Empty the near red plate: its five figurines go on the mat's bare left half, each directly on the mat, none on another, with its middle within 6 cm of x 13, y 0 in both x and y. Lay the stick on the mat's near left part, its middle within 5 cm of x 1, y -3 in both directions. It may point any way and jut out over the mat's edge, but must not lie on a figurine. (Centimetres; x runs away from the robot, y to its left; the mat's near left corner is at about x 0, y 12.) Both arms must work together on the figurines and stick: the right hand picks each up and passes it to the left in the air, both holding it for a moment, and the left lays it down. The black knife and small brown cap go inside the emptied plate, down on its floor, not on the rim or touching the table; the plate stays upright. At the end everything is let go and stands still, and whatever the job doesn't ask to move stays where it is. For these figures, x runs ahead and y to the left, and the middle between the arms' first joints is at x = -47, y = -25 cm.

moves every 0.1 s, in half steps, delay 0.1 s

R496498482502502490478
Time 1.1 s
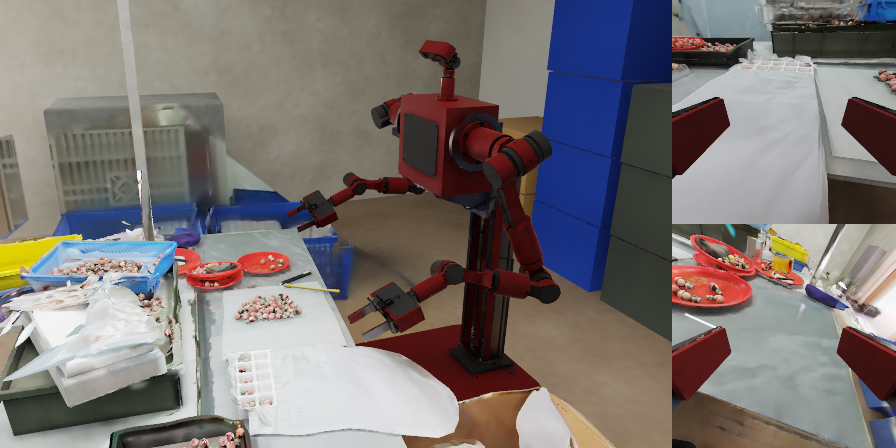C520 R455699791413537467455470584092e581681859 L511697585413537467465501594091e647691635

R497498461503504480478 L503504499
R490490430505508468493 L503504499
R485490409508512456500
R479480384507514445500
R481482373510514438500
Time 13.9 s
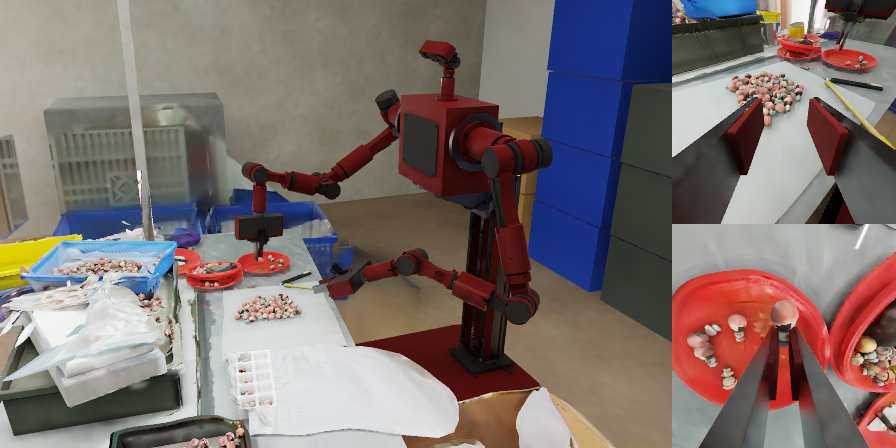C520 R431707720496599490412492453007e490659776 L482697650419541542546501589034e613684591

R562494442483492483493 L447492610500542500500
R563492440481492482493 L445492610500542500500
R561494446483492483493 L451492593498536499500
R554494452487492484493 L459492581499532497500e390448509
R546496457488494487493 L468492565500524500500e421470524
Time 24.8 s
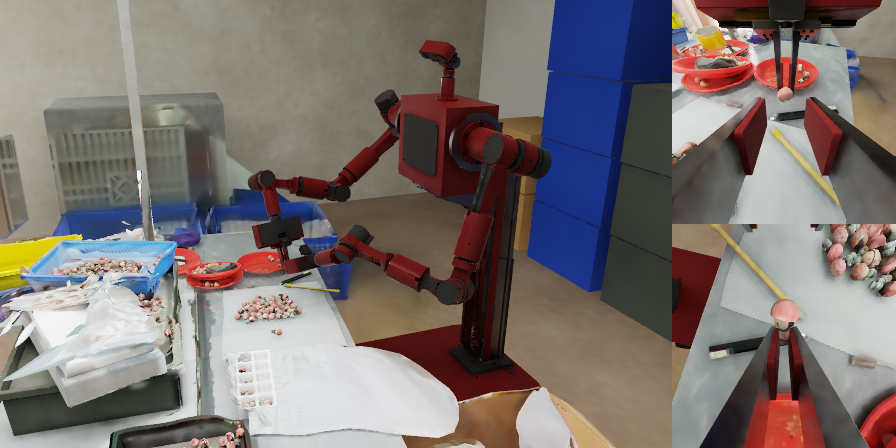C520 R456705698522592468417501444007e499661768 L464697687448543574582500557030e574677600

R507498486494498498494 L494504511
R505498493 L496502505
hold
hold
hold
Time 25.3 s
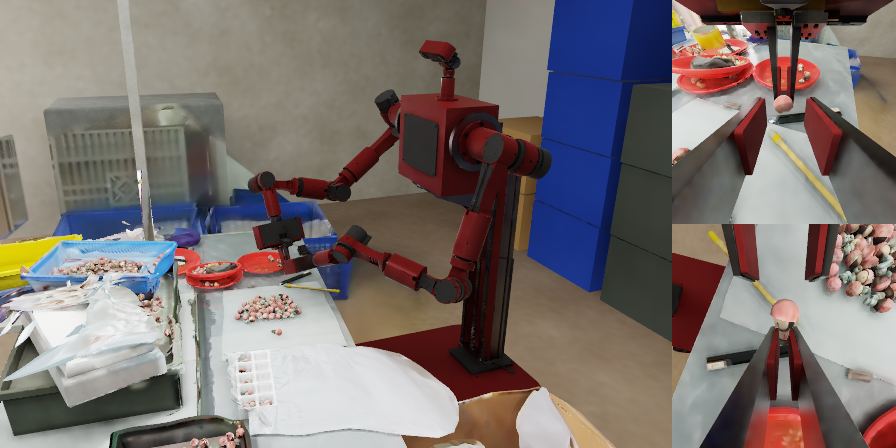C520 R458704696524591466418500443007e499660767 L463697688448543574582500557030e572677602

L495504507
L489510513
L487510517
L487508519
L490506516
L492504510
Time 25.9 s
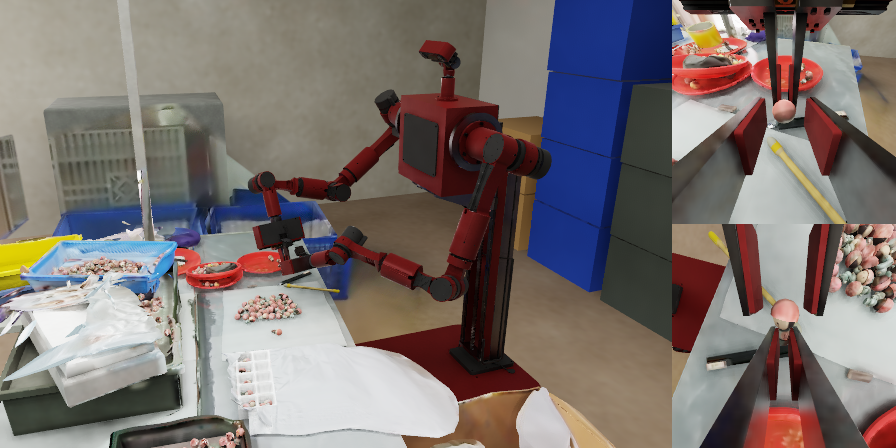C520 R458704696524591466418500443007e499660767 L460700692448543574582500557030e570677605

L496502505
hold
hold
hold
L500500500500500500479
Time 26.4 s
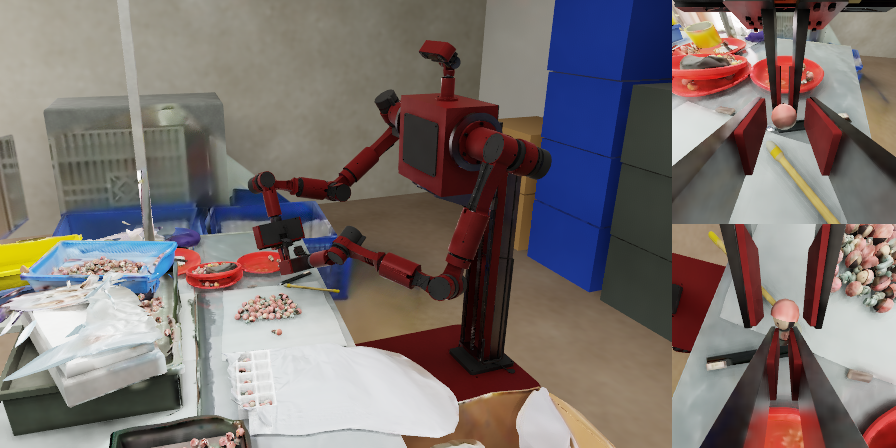C520 R458704696524591466418500443007e499660767 L460700693448543574582500557030e569677606

L500500500500500500479
L500500500500500500493
L500500500500500500493
L500500500500500500493
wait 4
R500500500500500500540
R498500499500500500540
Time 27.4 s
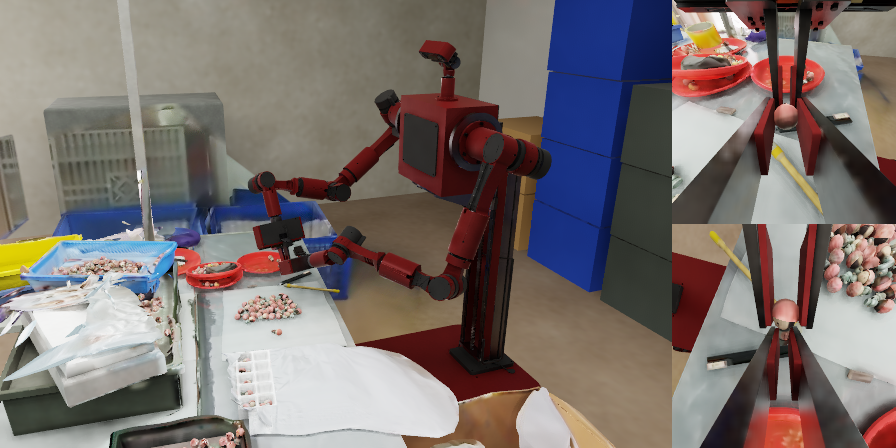C520 R458704696524591466418500442016e499660767 L459700693448543574582501557016e569677606

R500500500500500500524
hold
hold
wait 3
R492498510 L509494482
R486496520 L518488464500498500490
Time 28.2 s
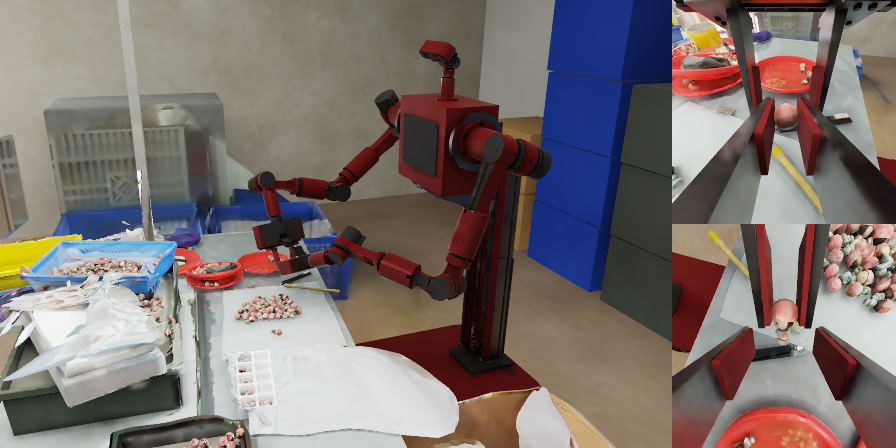C520 R457704696524591466418500443049e499660767 L460700693448543574582500557016e570677605

R478494537503502499500 L518488428500492500490
R474494548505502498500 L517492402500488500490
R471496566509504493500 L511502378500484500490
R468496580512506492500 L506510368500480500490
R467498588514508490500 L503514365500478500490
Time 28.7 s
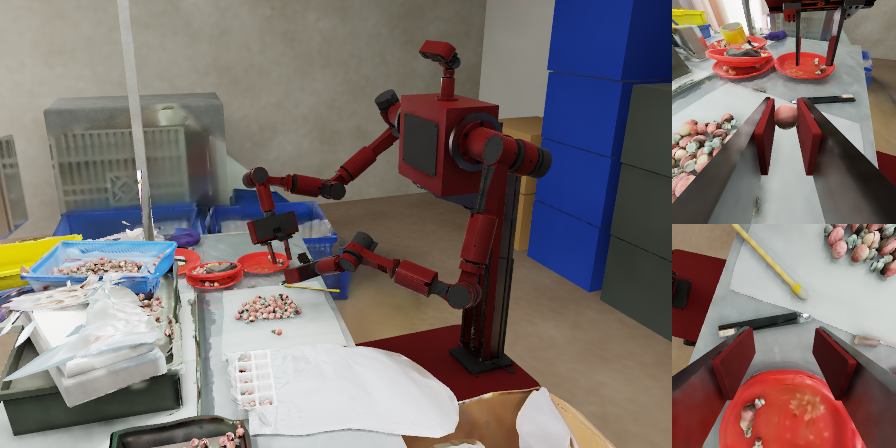C520 R452703708526592469417505445049e494660772 L463698669441543569576500565016e580677593

R468498593514508490500 L504514363500478500490
R468498586512508490500 L504512363500480500490
R470498581512506490500 L503510365498480499490
R476502566511504493500 L500524389498482499490e536496477
R479508556508504495500 L495538409500484500490e527500491
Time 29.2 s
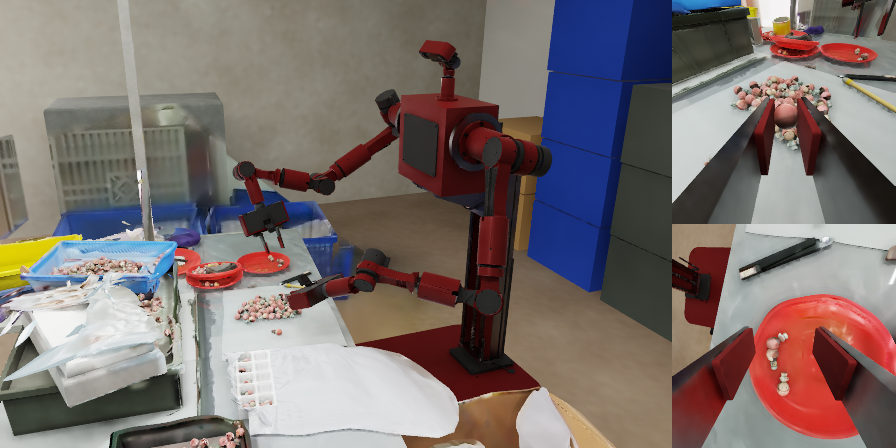C520 R444702731533592478415519451049e486658782 L463701634429543556562501578016e593675580

R487514542506504496500 L491548454503492499490
R491520531 L490550488
R494522517 L496540500
R497524509 L498528499
R498518506 L500518500
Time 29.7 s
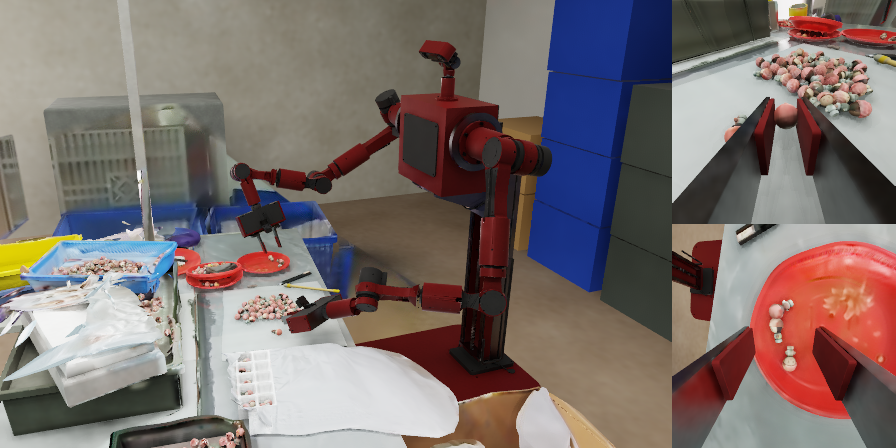C520 R441706739535592481414523454049e483658786 L462712625426543552558501581016e595675580

R499512504 L500512500
R499506502 L500506500
hold
hold
hold
R499492504511498506500 L500500500500498500514
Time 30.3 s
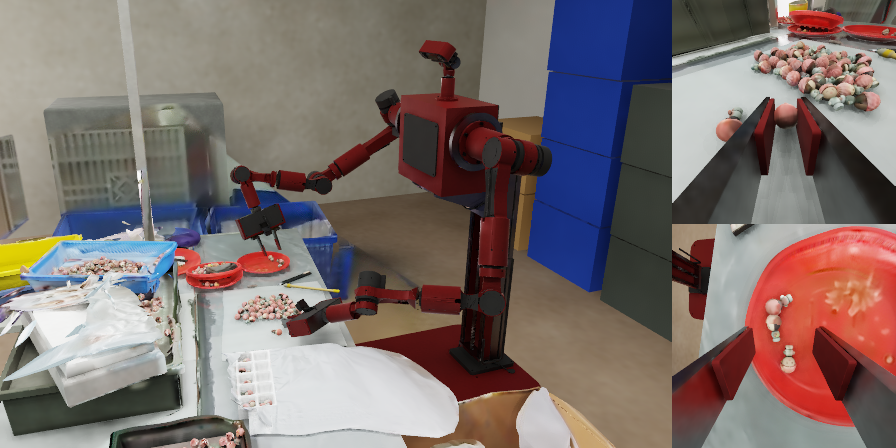C520 R441709740535592481414523454049e484659786 L462714625426543552558500581016e595676581

R497482508520496514500 L500500500500498500514
R494484511536490528500
R491490518549486540500
R492490516551486540500 L506492496
R490492516549488540500 L512488492
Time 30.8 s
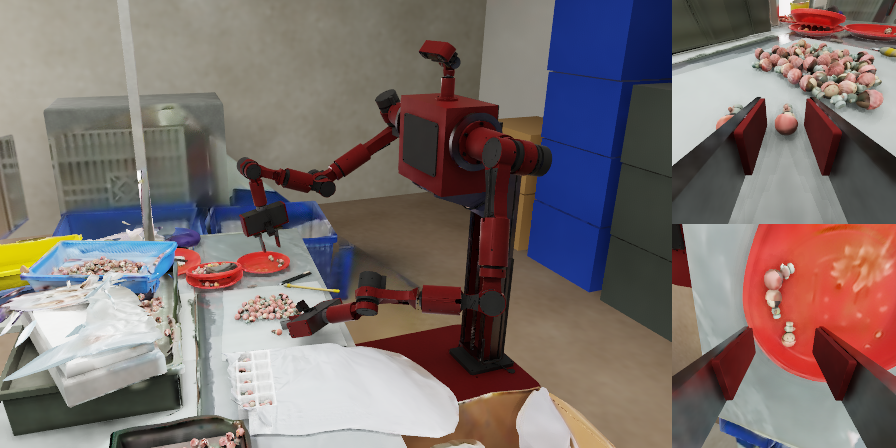C520 R439706743513598513413517454049e486659781 L462714625426543552557500582030e595676581

R493492512540490532500 L517476489
R497494509530492524500 L520464486
R495506507515496512500 L515458488
R498518506 L509456493
R498518506 L503464497
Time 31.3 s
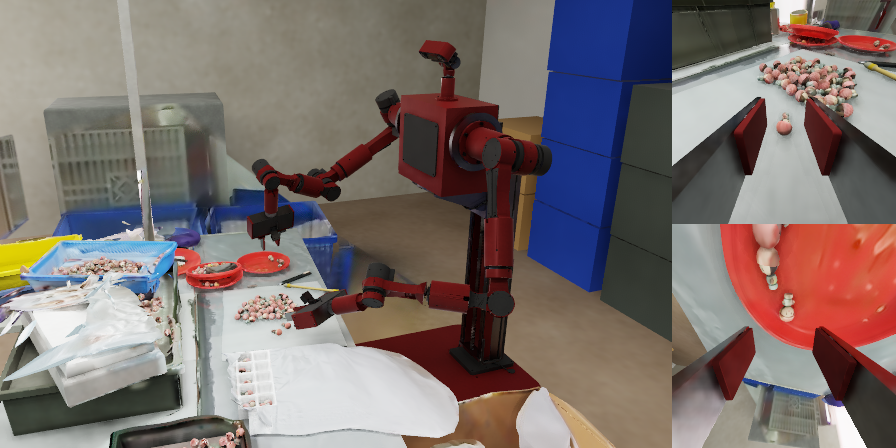C520 R438706746491592539413512451049e490660777 L466706623426542552557499582030e599674577

R499514504e513508494 L503476497
R500508500e511506493 L501490498
R503502499
hold
hold
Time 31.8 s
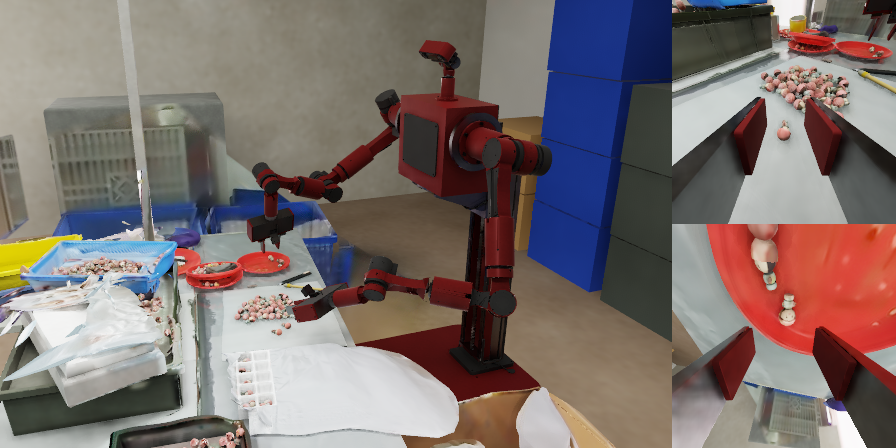C520 R437708747491592539413512452049e492662777 L466701622426542552557500582030e599673576

hold
R498508499497496501476
R497516501495490502476
R500522504497494501492
R500522506
R498520506
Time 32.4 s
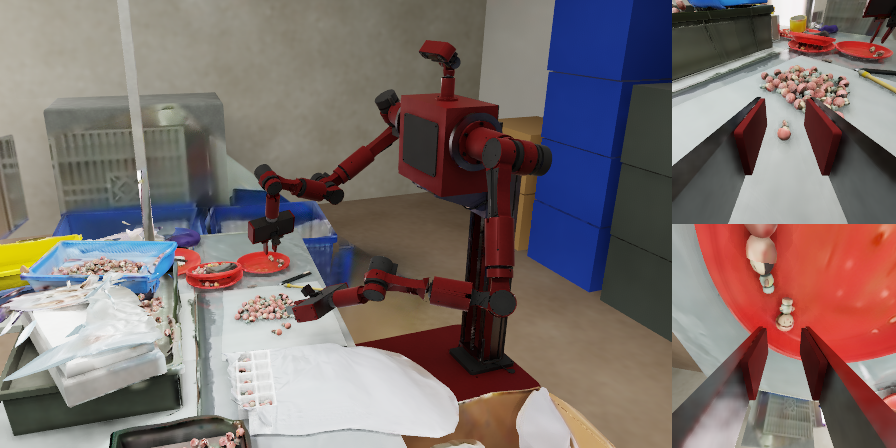C520 R437711747488592537415510448027e493664779 L466701622426542552557500582030e599673576

R499520504
R499516504
R499512504
R496510500
R492506497
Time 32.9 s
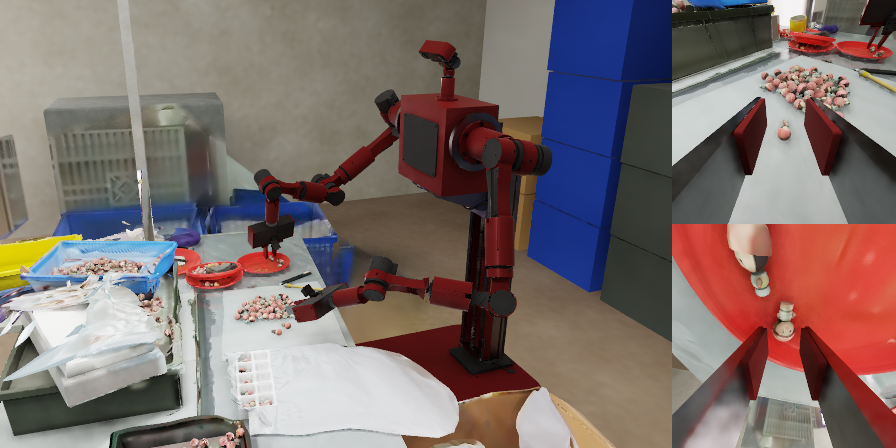C520 R436716748489592537415510448026e494666779 L466701622426542552557500582030e599673576

R491506497
R489506496
R494502498
Re507502494
hold
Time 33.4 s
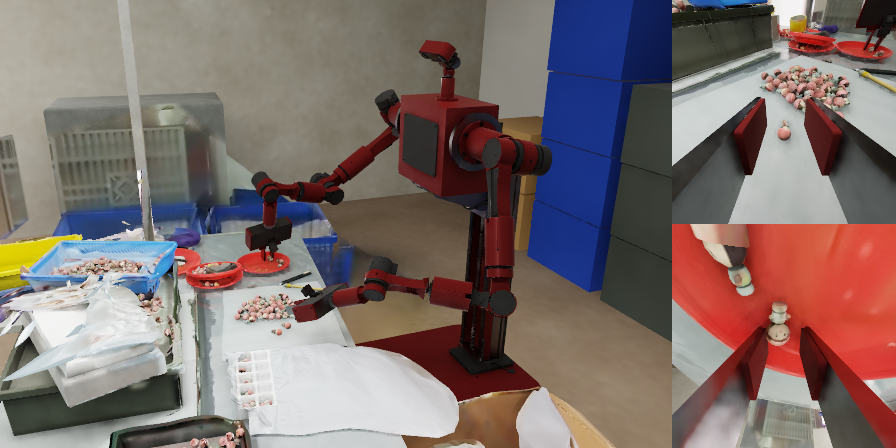C520 R434717748489592537415510448026e493665779 L466701622426542552557500582030e599673576

hold
R500500500500498500482
R500500500500498500482
R501500498500500500493
R500500500500500500493
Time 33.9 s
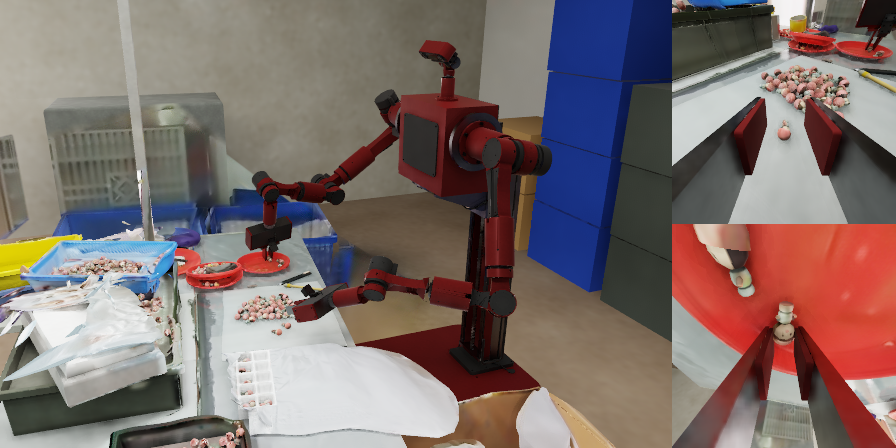C520 R435717748488592537415510448016e494665778 L466701622426542552557500582030e599673576

R500500500500500500493
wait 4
R501486498 L501498522500504500500
R501472498 L499496544500508500500
R506454485494500498490 L497492578500512500500
R510442472491498497490 L497490606500516500500
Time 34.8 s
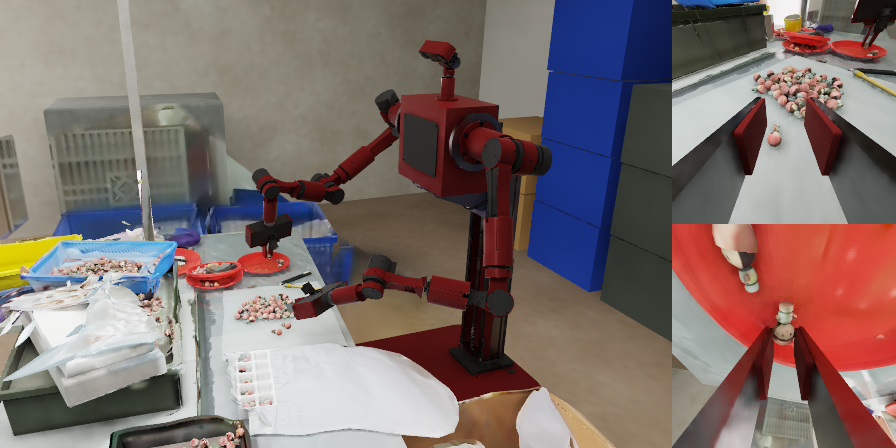C520 R435713747489593536415510448016e493664777 L466701628428543555560500580030e597674578

R525460439476496489490 L496488626499520502500
R538482409464496482490 L494486637499522502500
R543494401461494479490 L494486637500522500500
R546496398459494478490 L494486638500522500500
R546496398457494478490 L495486624500518500500
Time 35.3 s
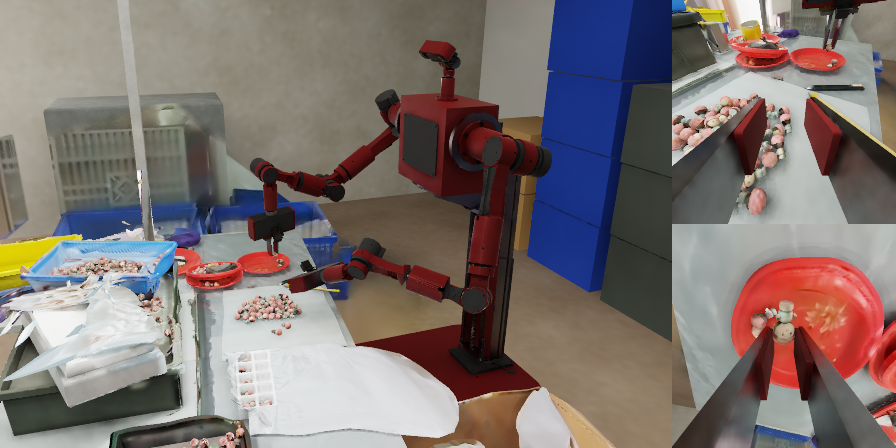C520 R443705727501600509418506443016e494660772 L465698663439542567574500567030e585677589

R544494399459494478490 L496486609500516500500
R540496408462494482490 L497490584500514500500
R537496418466496483490 L498494563500510500500
R530498436475496487490 L494500540e484504531
R526496448478496490490 L490508522
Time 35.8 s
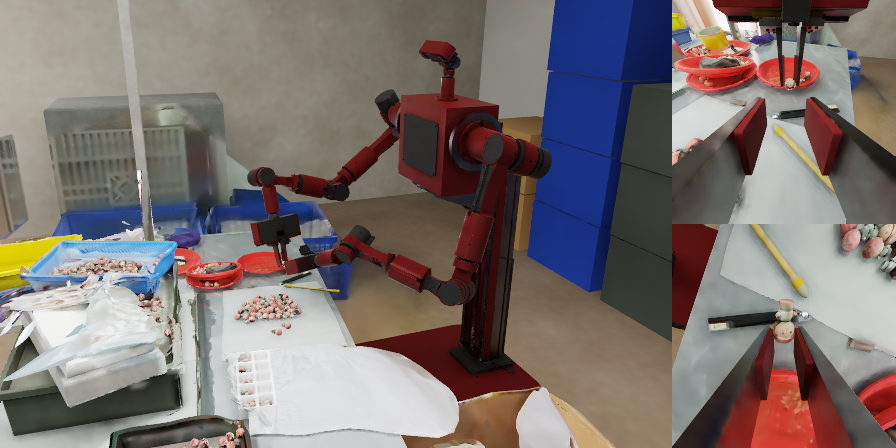C520 R453704703518595476422499438016e498660767 L464696686448543574582500558030e574678600

R518498464484498492490 L491508514
R512500474489500494490 L492506510
R505500487 L496502505
hold
hold
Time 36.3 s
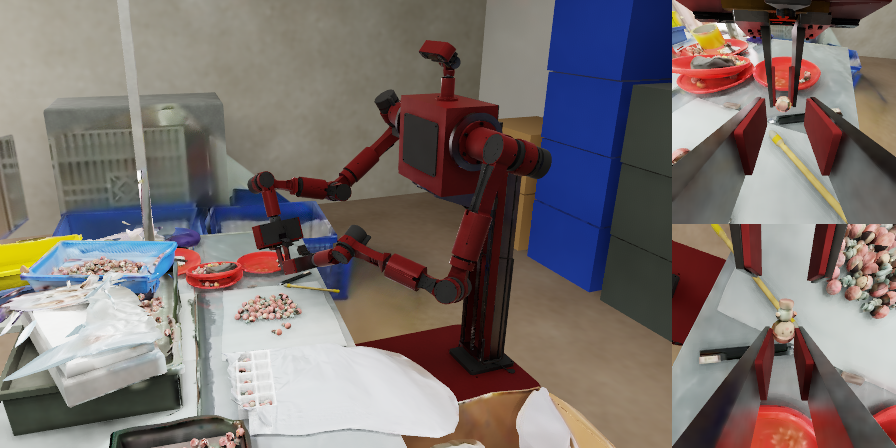C520 R457704696523591466422496437016e500660766 L463698689448543574582500557030e573678604

hold
L495504509
L489508517
L489508519
L487508517
L489508513
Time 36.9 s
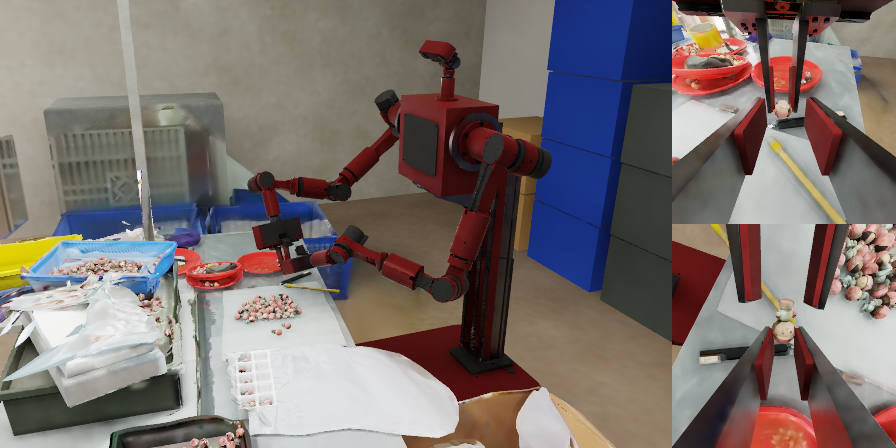C520 R457704696523591466422496437016e500660766 L461699692448543574582500557030e571678606

L491504512
L498502506
hold
hold
hold
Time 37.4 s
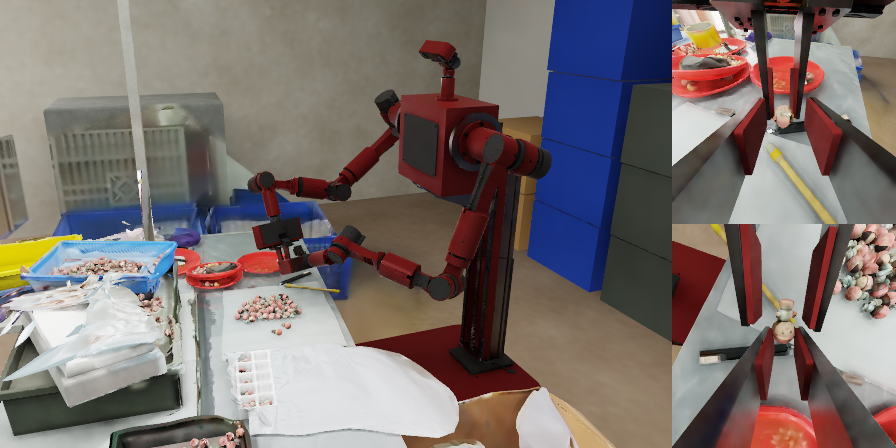C520 R457704696523591466422496437016e500660766 L459700693448543574582500557030e570678608

L499500502500500500470
L500500500500500500470
L500500500500500500491
L500500500500500500491
L500500500500500500491
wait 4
R500500500500500500535
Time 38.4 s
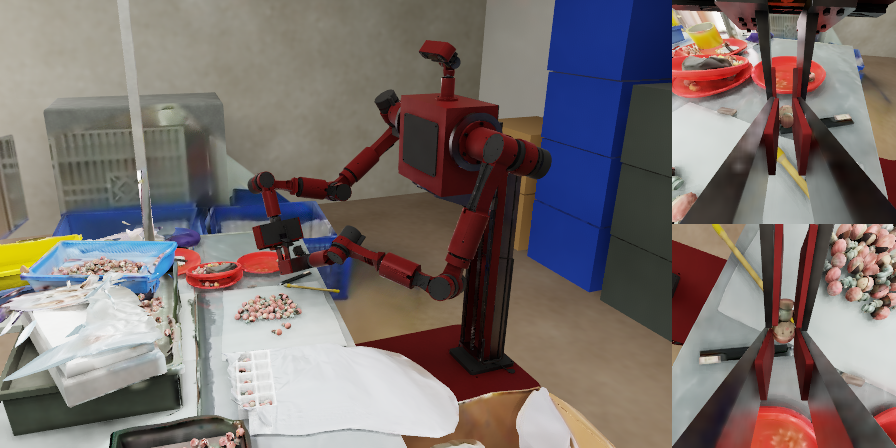C520 R457704696524591466423496437016e500660766 L459700693448543574582501558010e570678608

R500500500500500500535
R502500501500498500515
hold
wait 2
R495498507 L508494484
R491496514 L516488469
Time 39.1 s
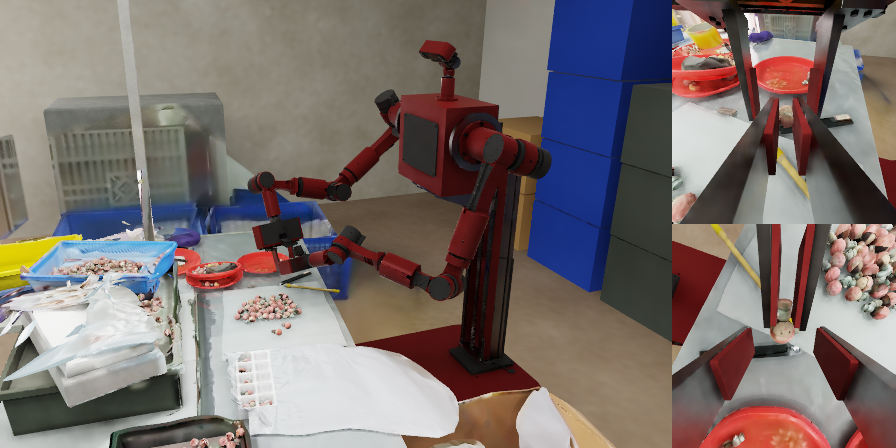C520 R457704696523591466423496437051e499660766 L459700693448543574582500557010e570678607

R485496522502500501500 L518488440500496500491
R483494530 L518488415500492500491
R482494542508500501500 L512498392500488500491
R481496551514500503500 L506506379500486500491
R482498561519500505500 L504510374500484500491
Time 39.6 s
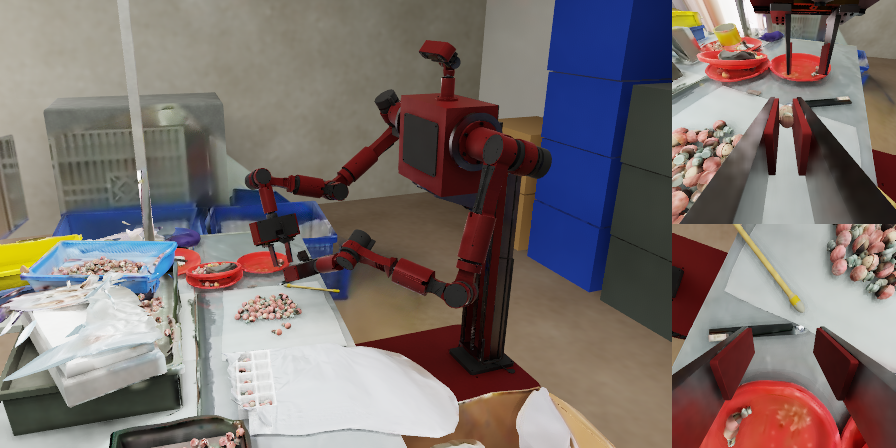C520 R453703704523592470423498436051e497660769 L463697673443543571578500562010e579677595

R483498570526498505500 L504510374500484500491
R484498571526498505500 L505508376500486500491
R484498573526500505500 L504506374500486500491
R485498569526500505500 L504508374498484499491
R485498565523498506500 L503506375501484498491e535488468
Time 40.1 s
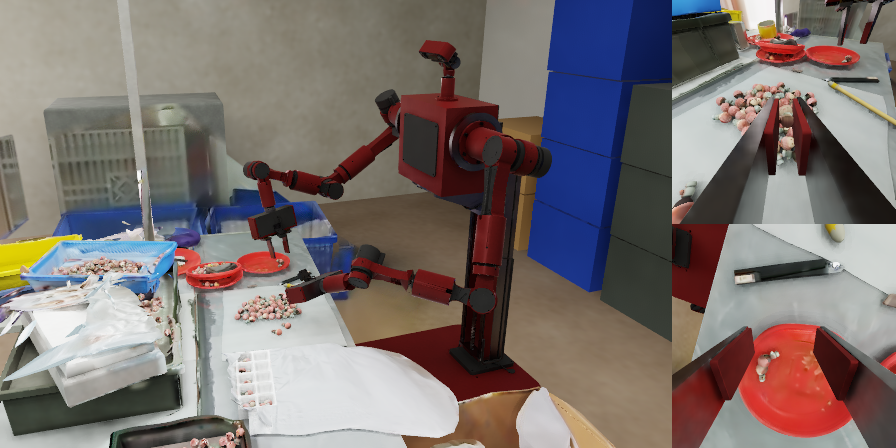C520 R449703722519598492423510437051e493659773 L464699640434542562569501573009e590674581

R487498559521500506500 L503508375500486500491e532488471
R488500555519500505500 L504508378500486500492
R490506545516500504500 L499524399501486498491
R491512537512500502500 L494540423501490498492
R494514528508498501500 L492546463
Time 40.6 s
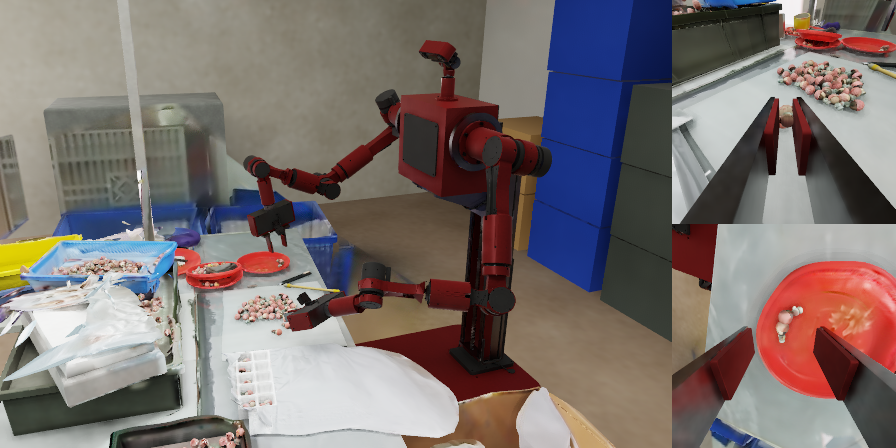C520 R446703736514599509423517439051e490660777 L464703609427543553559501581009e597670574

R496514518506500500500 L489544494
R498520512 L492534504
R497522508 L497524501
R498518506 L500518500e501512515
R499512504 L500512500e501510513
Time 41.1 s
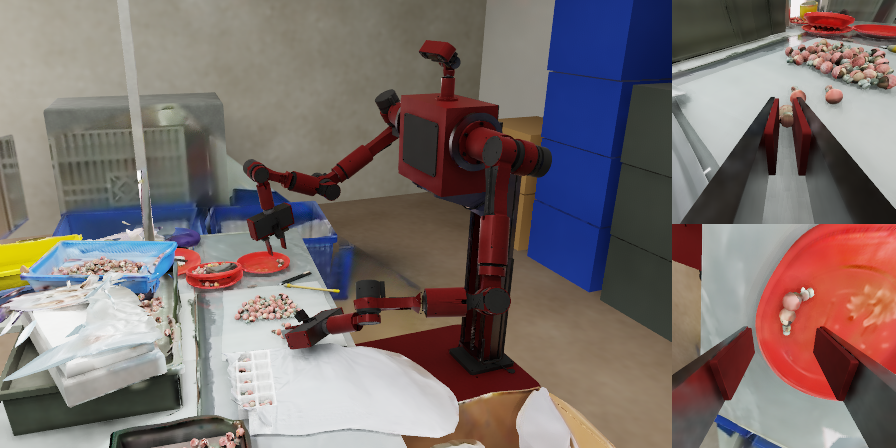C520 R445708740514598513423519439051e490661779 L463712606426543552558501581009e595672577

R499506502 L500506500
Re507502492
Re507502492
hold
hold
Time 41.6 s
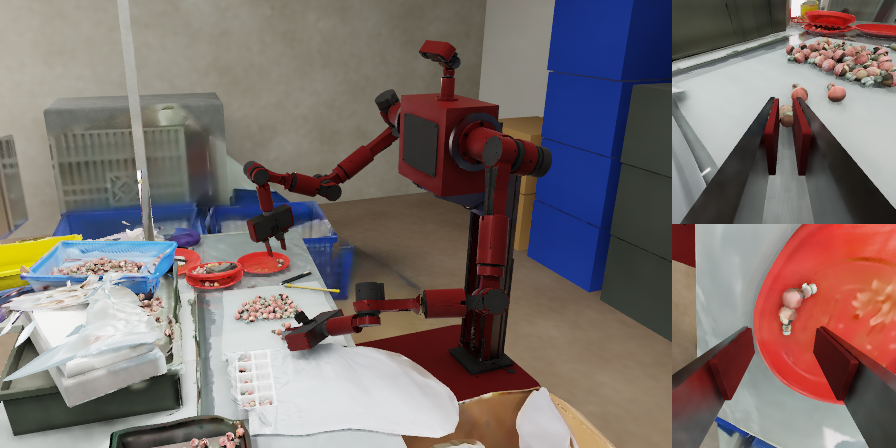C520 R445709741514598513423520440051e491662778 L462713606426543552558501582009e594673578

hold
R500508500500500500466 L500500500500498500514
R499516502501502498466 L500500500500498500514
R500522504501502498488 L500502500500500500505
R499522504
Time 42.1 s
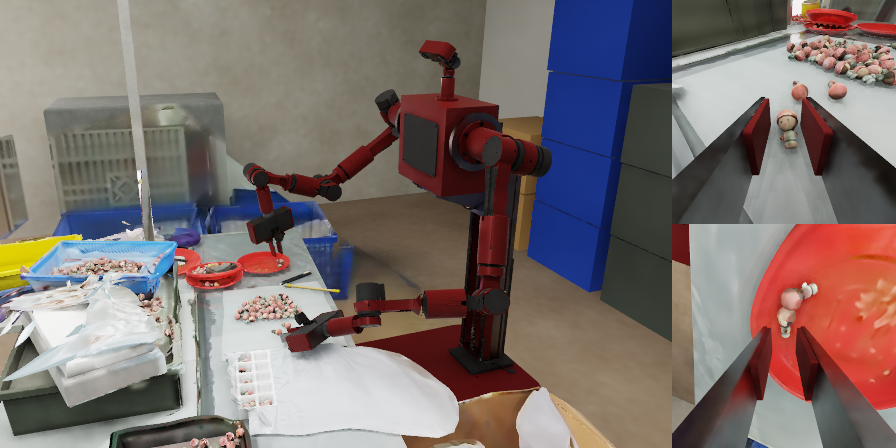C520 R445711741515598513423520440019e491662778 L463714606426543552557500582024e595673578

R498520506 L506492496
R498520506 L512486492
R500516504 L517476487
R501512503 L519464488
R497510501 L512458490
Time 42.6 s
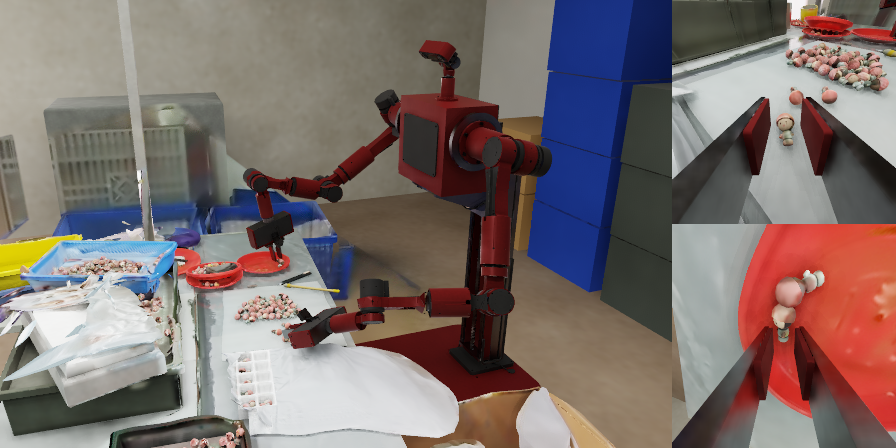C520 R444716742515598513422520440017e492663779 L465710605426542552557500582024e597672576

R496506499 L507456492
R495504496 L504466495
R495504496 L503478497
R497502497 L502488501
hold
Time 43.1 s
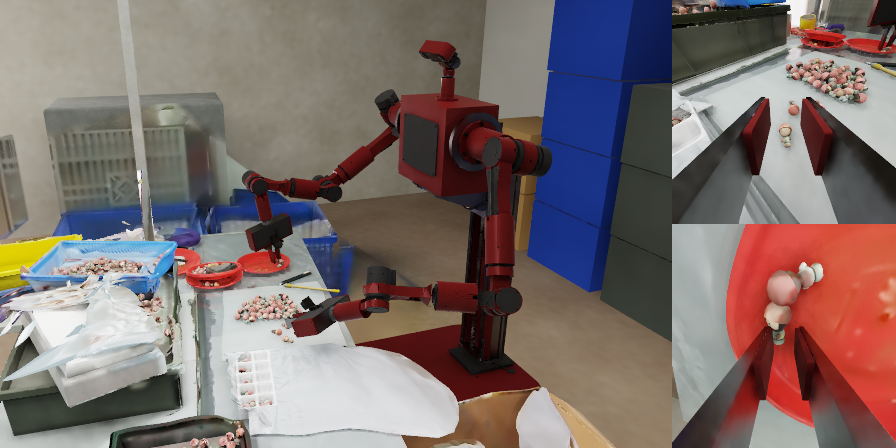C520 R443718742515598513422520440017e492663779 L467701603426543552557500582024e600670572

hold
hold
hold
R500500500500500500483
R500500500500500500483
